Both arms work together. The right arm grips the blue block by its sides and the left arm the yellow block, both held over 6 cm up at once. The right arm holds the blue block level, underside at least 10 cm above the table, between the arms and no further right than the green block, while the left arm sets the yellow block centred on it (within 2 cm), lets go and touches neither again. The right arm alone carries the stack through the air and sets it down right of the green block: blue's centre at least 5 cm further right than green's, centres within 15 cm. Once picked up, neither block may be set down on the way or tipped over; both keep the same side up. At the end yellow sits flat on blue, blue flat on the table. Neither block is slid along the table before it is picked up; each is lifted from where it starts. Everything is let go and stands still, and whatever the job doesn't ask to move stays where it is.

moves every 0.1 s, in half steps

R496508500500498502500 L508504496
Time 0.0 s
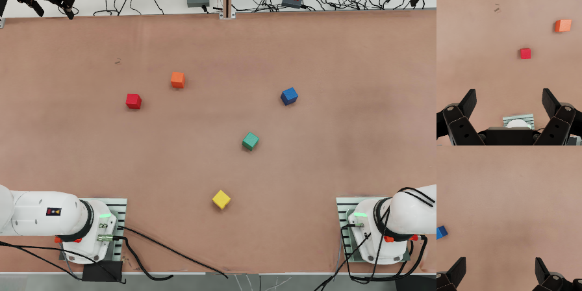C571 R648653408503600502600497499088e638591288 L381647400499600496599500484088e376590283

R490514500502496502500 L518508490
R478534502504488506500 L544518477500496500500
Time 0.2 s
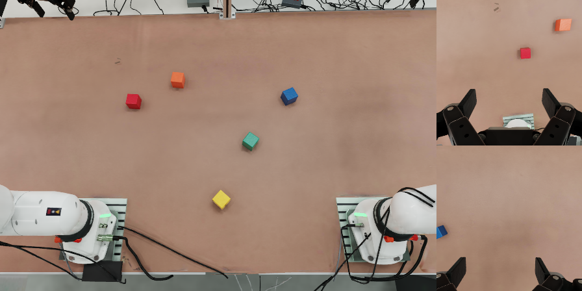C571 R648654408503600501600497500088e638591288 L382648399499600496599500484088e376590283

R464550501508480510500 L571526465502492500500
R446572499512470518500 L605540444502486500500
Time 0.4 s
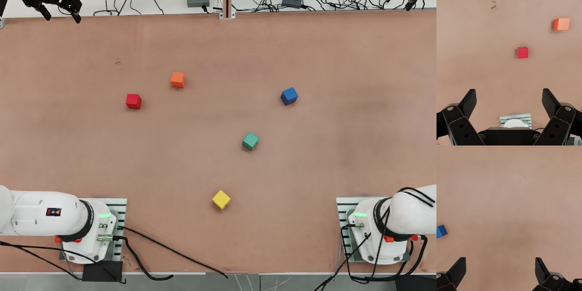C571 R646658409501600503600499505088e638591288 L387651398499600495599501486088e377590282

R432586495514462524500 L629548422504484500500
R430586487518456528500 L640552402504480498500
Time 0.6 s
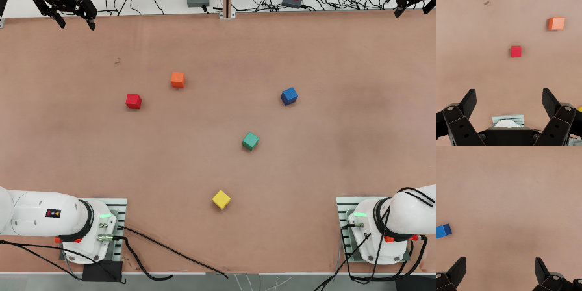C571 R643664410496600505599503512088e638591288 L394654395498600495599501489088e378589280

R430580481520454528500 L642554392506478498500
R434570477520454528500 L634556386506474498500
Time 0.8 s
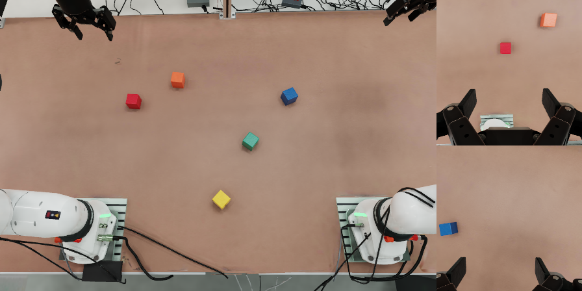C571 R637674411487599508595511528088e638591287 L409659387498600495600501495088e379589274

R438562475520454528500 L626558384506472498500
R442556477520454528500 L620560382504470498500
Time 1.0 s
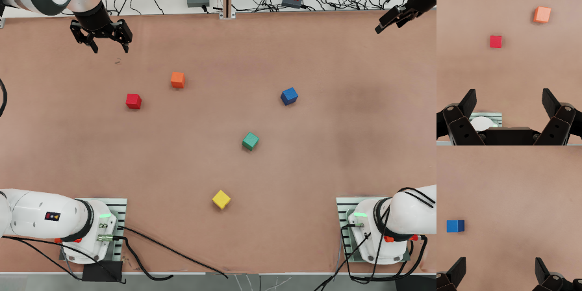C571 R632680410478597509590516540088e638591286 L419664379498600495600502502088e380588269

R448554481520456528500 L618560382504468498500
R450552485520456528500 L614560382506468498500
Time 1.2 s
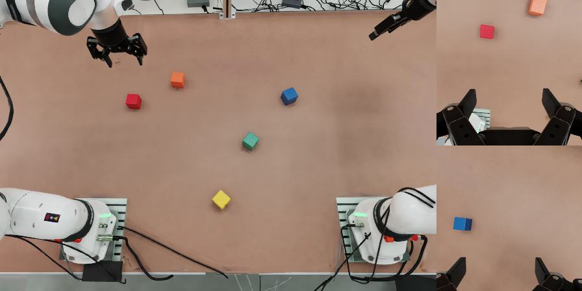C571 R628684409470595510583521551088e638591286 L429669371498600495600502509088e381588265

R452552489522456528500 L612560382506468498500
R452554495520456526500 L608560380506466498500
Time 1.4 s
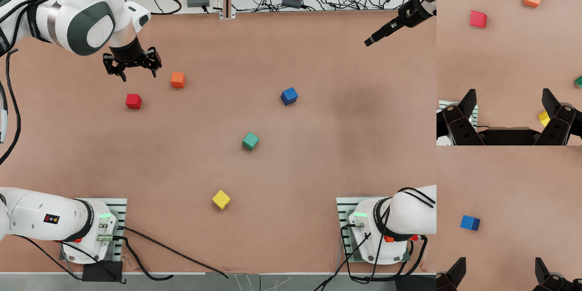C571 R626687407464593510577523559088e638591286 L436673365498600496599502515088e381588262

R454558499520456526500 L606560378506466498500
R454560503520456526500 L602560378506466498500
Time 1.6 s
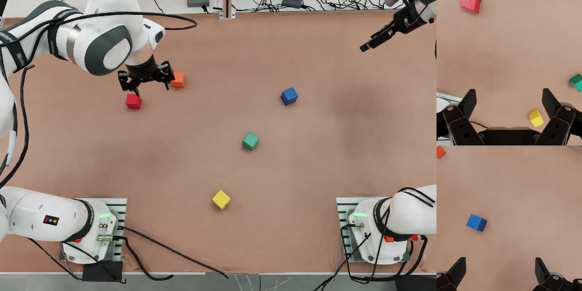C571 R621693406455589509565526572088e638592288 L448680354498600496597502525088e382588259

R456562507520456526500 L598560378506466498500
R456564507518456526500 L594562376506464498500
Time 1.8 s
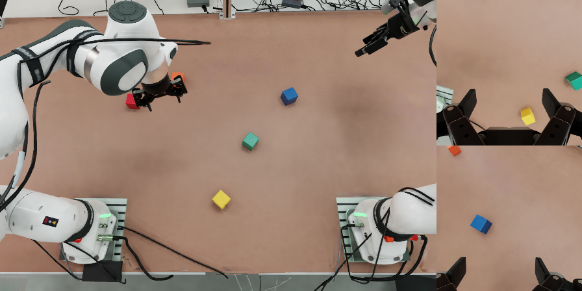C571 R618698406449585507554526580088e638593292 L456685344498600497594503533088e383589256

R456562505518456528500 L592562376504464498500
R454560503515454530500 L590564376504466498500
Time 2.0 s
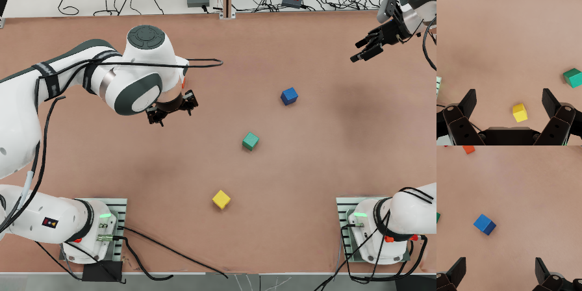C571 R616702405444583505546525585088e638594295 L462689337498600497592503539088e384589255

R452556505515454530500 L588564376504466496500
R448556509515452532500 L586568378504466496500
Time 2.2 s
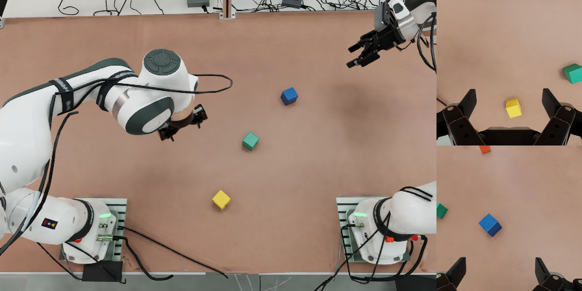C571 R613707404439579501533525591088e638596300 L469694328499600498588502547088e384589254

R444556511517452532500 L586574378504468496500
R442560511517452532500 L586580378502470498500
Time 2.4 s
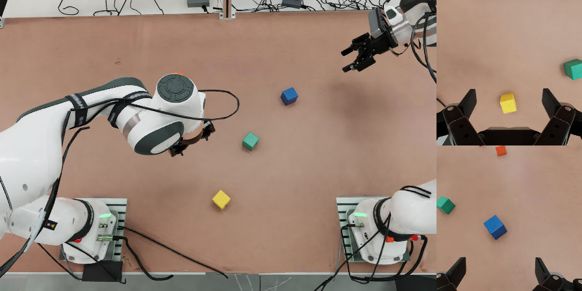C571 R609712403433575496519523595088e639599305 L475699318499600500584501554088e385590252

R440562511517452532500 L588586376498470498500
R436564509517452534500 L584592379496472498500
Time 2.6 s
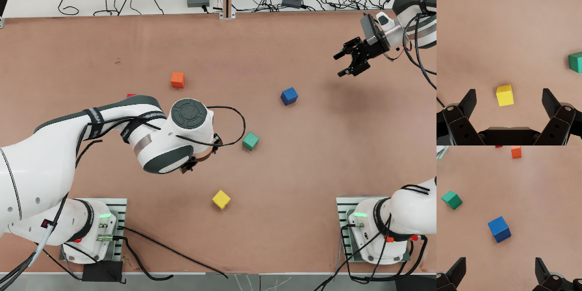C571 R604719402429569488502519598088e639603312 L483707306499600501579500562088e388590254

R434566509517452534500 L580596385498476498500
R430570507517452534500 L574602393498478498500
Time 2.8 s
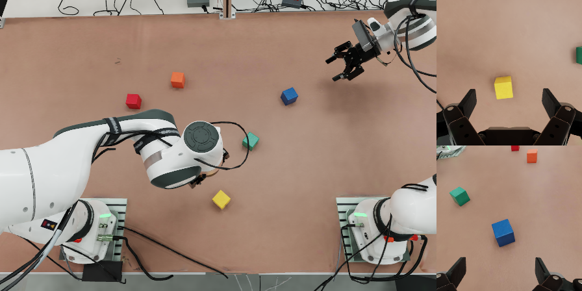C571 R600725401426565481488514598088e640608318 L489714297499600502575499566088e391590259

R426574505515454534500 L572604397496480498500
R428570503513460532500 L562604409494484498500
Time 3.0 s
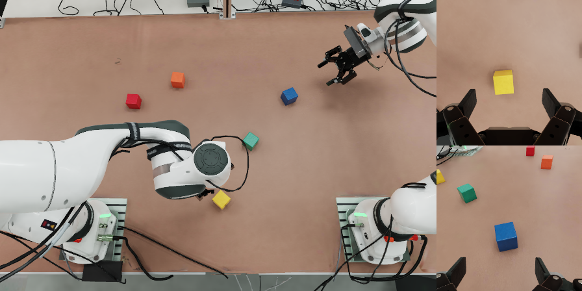C571 R595731400424560474475509596088e640614324 L493721290499600504572497570088e395591268

R430568501512464528500 L555602419490486498500
R440554501510474522500 L545594439490490498500
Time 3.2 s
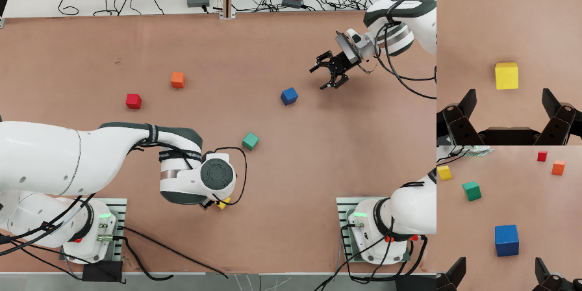C571 R589737399423557469466505594088e640619329 L495729284500600503569498572088e400593277

R450542499508480516500 L537584459490494500500
R464524501504488512500 L526562476494496500500
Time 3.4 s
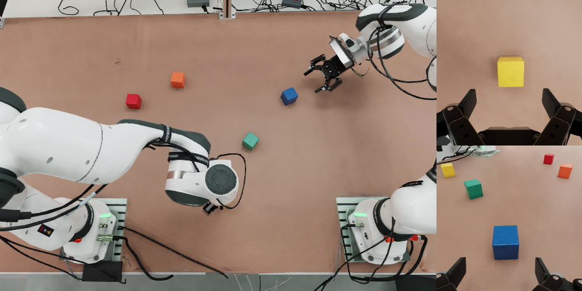C571 R586741398423554467462502592088e639623332 L497735281499600500568500573088e404596284

R474512502504492508500 L522542490
R484502504502496506500 L518520496
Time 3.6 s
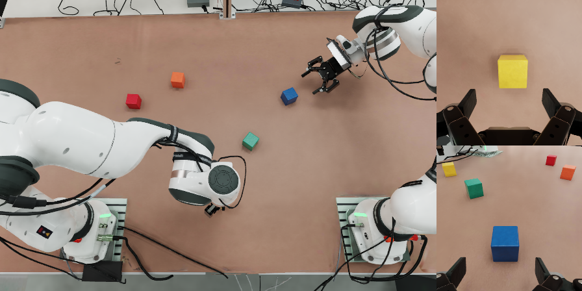C571 R585743398423554466460502592088e639625333 L498739280499600499568502573088e407598287

R490496506 L516506500
R492494506 L514498502
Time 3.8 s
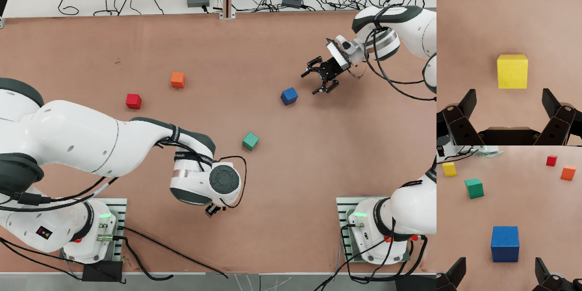C571 R584743398423553466460501592088e639625333 L498740280499600498568502574088e408599289

R492494506 L512496502
R492494506 L510496502
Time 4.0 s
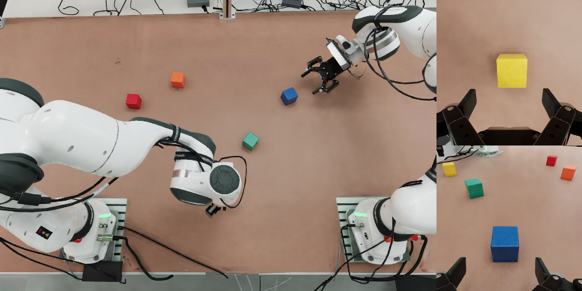C571 R584743398423553466460501592088e639625333 L498740280499600498568502574088e408599289

R492494506 L510498502
R492494506 L508498502
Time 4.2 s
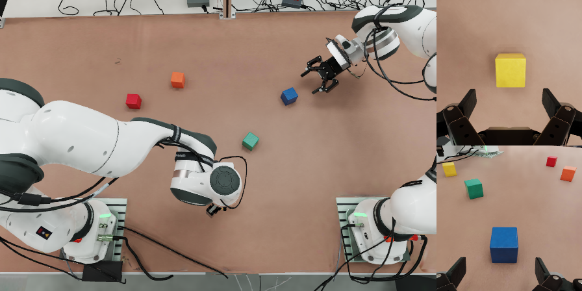C571 R584743398423553466460501591088e639625333 L499739280499600499568501574088e408599288

R494496504 L506498500
hold
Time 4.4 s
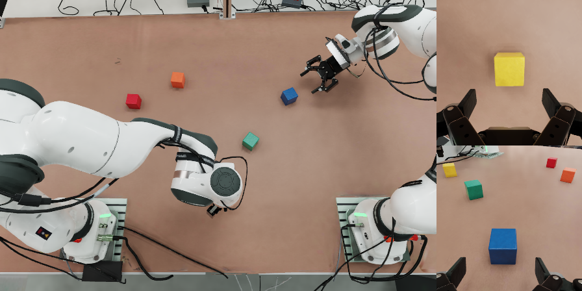C571 R583742398423553465459500591088e639625333 L499739280500600500568500574088e408599288

hold
hold
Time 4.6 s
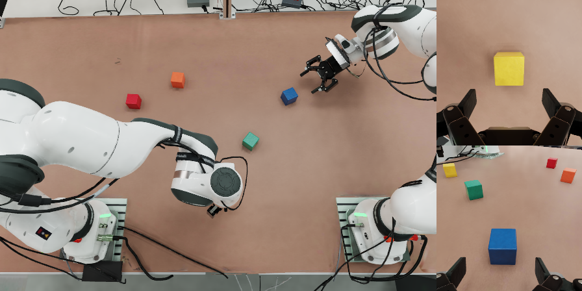C571 R583742398422553465459500591088e639625333 L500739280500600500568500574088e408599288

hold
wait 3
R490510494 L494514504
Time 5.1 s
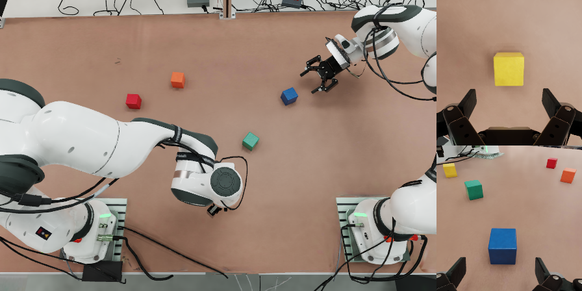C571 R583743399422553465459500591088e639626334 L500739280500600500567500574088e408599288

R478522490 L490528508
R456546479 L482556514
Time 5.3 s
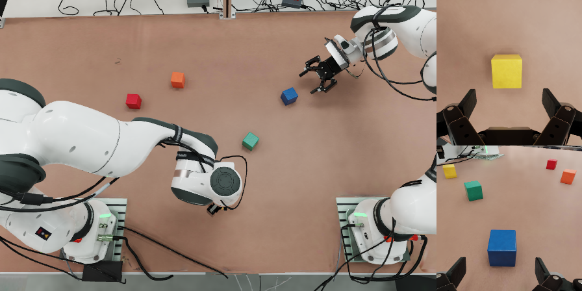C571 R582743398422552465459500591088e639626334 L499740281500600501568499574088e408599288

R441568469 L476580514
R439576469 L476588508
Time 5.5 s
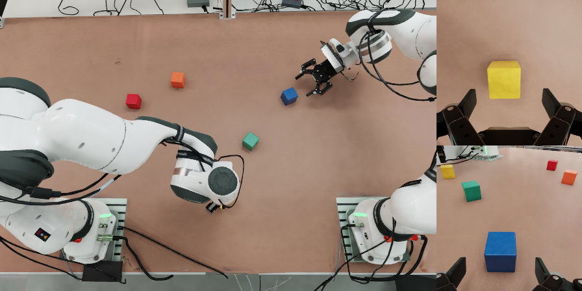C571 R577747396421550465459500591088e638628335 L498746284500600502568498574088e411601291

R443574467502500494500 L480584500e544532517
R458556475502500494500 L488562494e536524505
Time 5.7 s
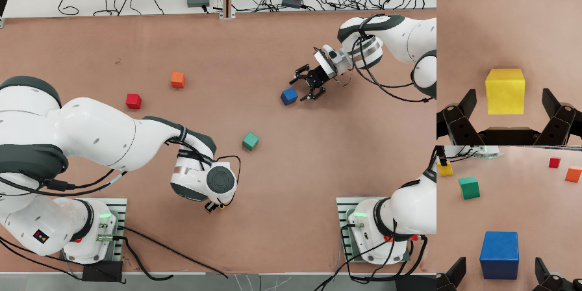C571 R573752394421550464459500591088e637631336 L496752284500600500567500574088e414604293

R472538484502500494500 L494540494
R488522492504502494494 L498516494500500500494
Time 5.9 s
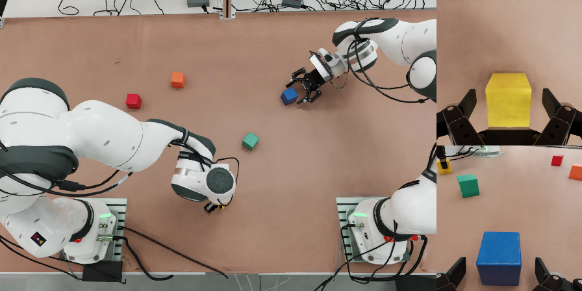C571 R570755393421550463458501591088e636632337 L496756283499600499567501574088e416605293

R498512498504502494494 L500502498500500498494
R502508498504502494488 L502496500500500498488
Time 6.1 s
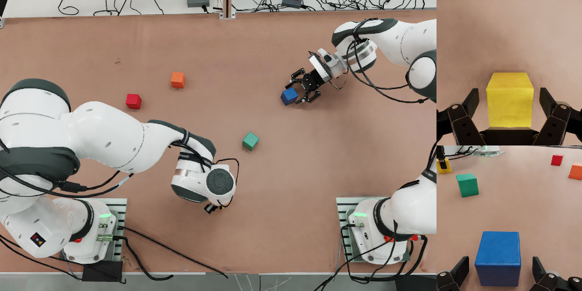C571 R570755393421550464458501591082e635632337 L496756283500600499567501574082e417606293

R502508498504502494493 L500496502500500500494e502492480
R502508498504502494488e506490496 L500496502502500500488e502492476
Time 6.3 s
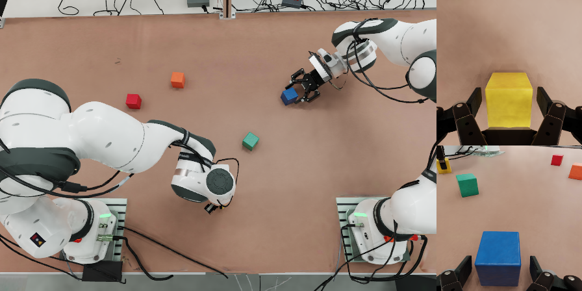C571 R570755393421550464458500591076e635632337 L496757283500600500567500574076e417606292

R502508498504502494493e506490496 L498496500500500500494
R500506494502500494487 L498490498500500500488
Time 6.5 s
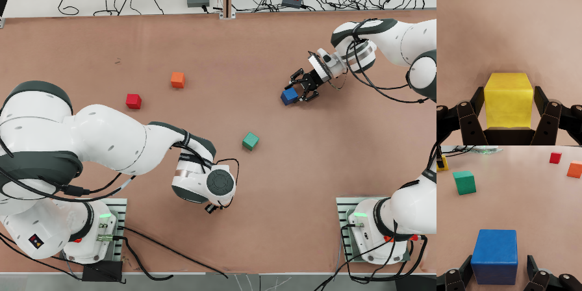C571 R570756394422551465459500591070e635632337 L496757283500600500567500574070e418606291

R504502490500500496493 L498488500500500500493
R506498490500498496460 L496488506500502500460
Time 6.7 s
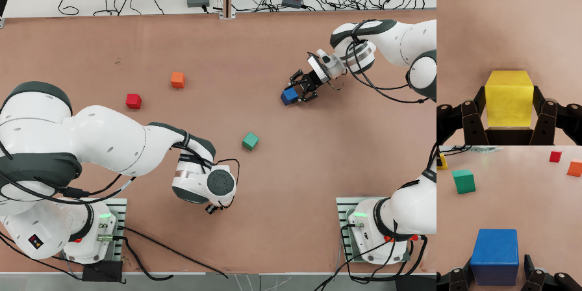C571 R569757393422552466460500591063e635632337 L496757283500600500567500574064e418606291

R508496492500498498460 L494492506500502500460
R506494494500498498460 L492498502500502500460e498492480
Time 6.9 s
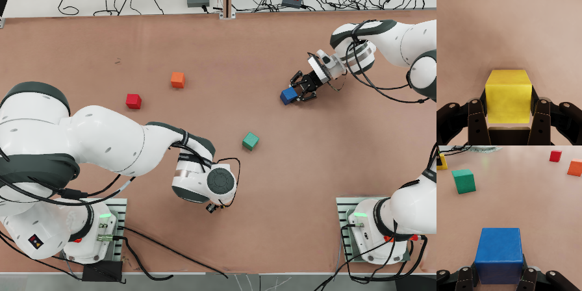C571 R569757393422552466460500592050e636632337 L497755283500600500567500574051e417605290

R506494494500498498460 L490502500500500502460e502494480
R506486494500498498460 L490494498500500502460
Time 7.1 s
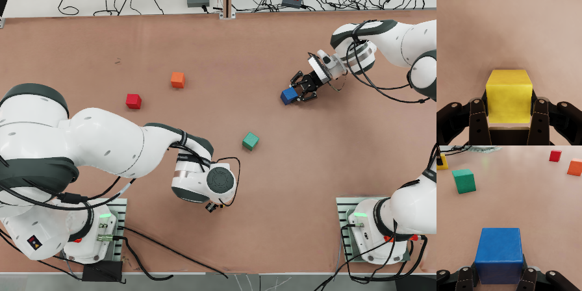C571 R570757393422552466460500592050e636632337 L497755284500600499567500574049e417604289

R504478496500498498460 L494482496502500500460
R502456496 L496450500500498500460
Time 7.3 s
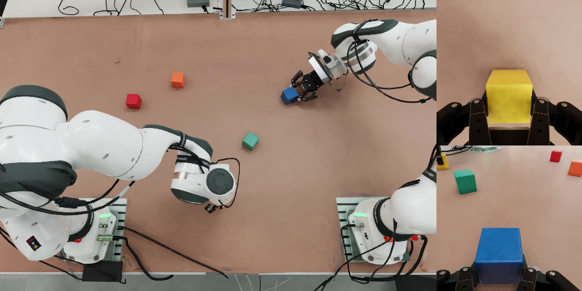C571 R570755393422552466460499591050e636630336 L496754283500600500567500574049e417603287

R500438496500502498490 L498422506
R492410492498510498490 L498382520502492500490
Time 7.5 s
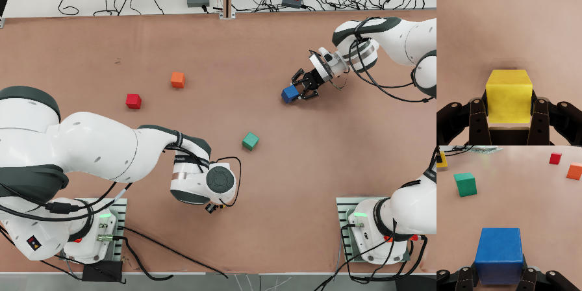C571 R570752393422553466460499591050e636628335 L497749283500600499566501575049e414601285

R484388486496516498490e509412438 L495352536502488500490
R464378477496526500490e503398422 L491338562504482502490
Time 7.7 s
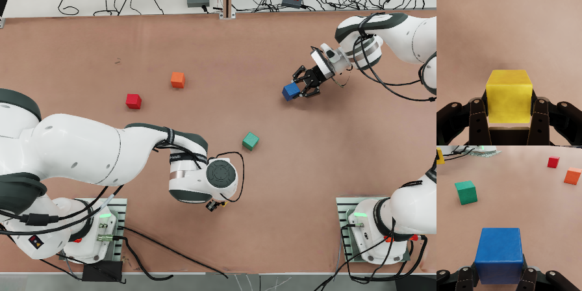C571 R569747392422553467461499592050e636624332 L498742283501600498564501577049e409598282

R448378473496534500490 L491336582504478502490
R431398461496540500490 L494352608504472502490
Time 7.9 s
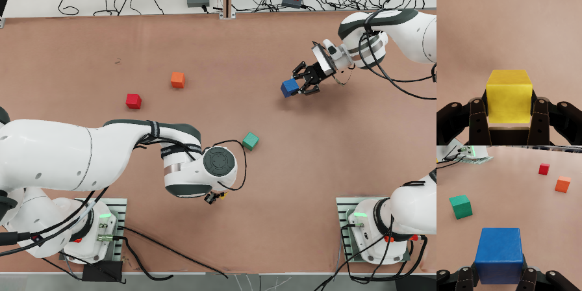C571 R565736391419553474469499595050e637615325 L496727291500600500559500581049e400593275

R421416451496542500490 L502370624502470500490
R411440444496542500490 L510396640500468500490
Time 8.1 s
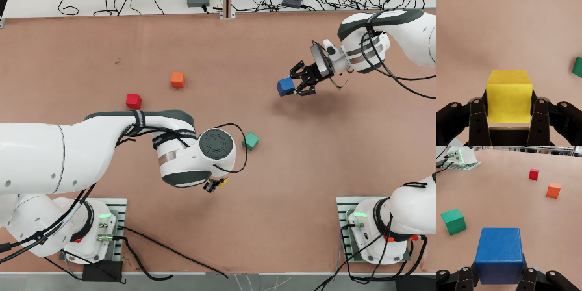C571 R558730387417553482478499598050e635609319 L496716300501600502552498585049e396591271

R407454442496542500490 L513418654496468502490
R403466446496540500490 L519442664494466502490
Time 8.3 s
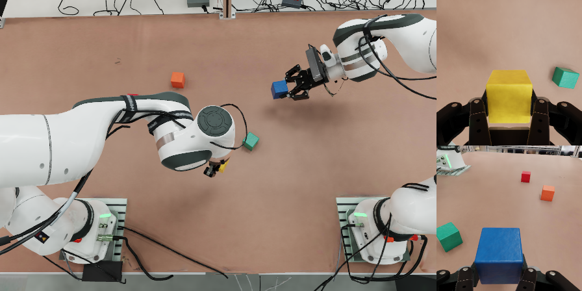C571 R551728383416553490489500599050e632604313 L495709311501600503545497589049e394591271

R403472450498538500490 L523456670494466502490
R403476454500536500490 L533476675494468502490
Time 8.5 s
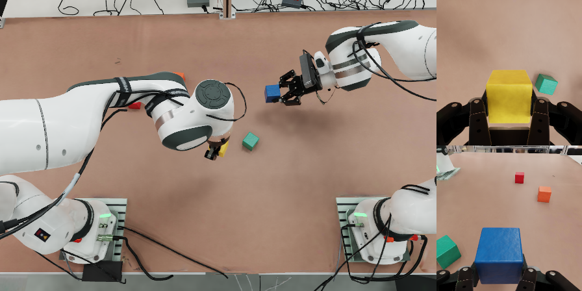C571 R544727378416554498498501600050e629601309 L496704322502600502537497593049e394591274

R403476458502534502490 L539492681494468504490
R401476460502530504490 L551508685494470504490
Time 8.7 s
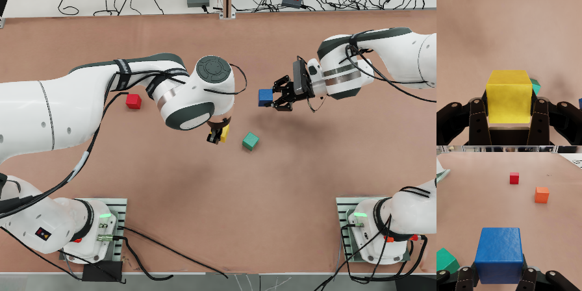C571 R537727373416554505506501600050e626600306 L497701334502600502531498595049e397593280

R397476462502528504490 L559518689496470504490
R401476468502522504490 L569528671496476504490
